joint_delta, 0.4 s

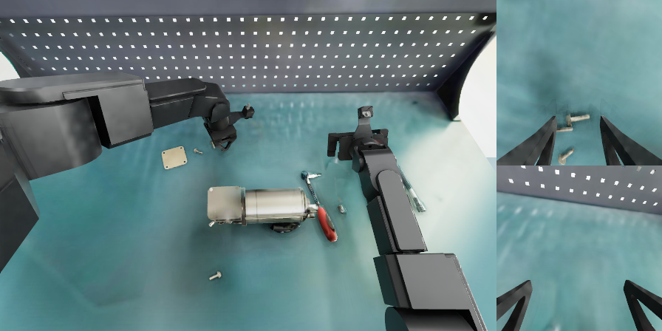R joints -6 8 1 -87 0 -1 35, 610 -265 75, 85 -9 -52, -2 -99 14, 99. L joints 62 -16 -94 51 64 -22 -61, 623 105 28, 0 -1 -100, -90 -44 0, 46. Torso joints 12. Base. Camera 217 26 578, 51 0 -86, -1 -100 0

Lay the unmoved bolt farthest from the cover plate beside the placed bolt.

R500500500500500500500501 L494508496478495494511501
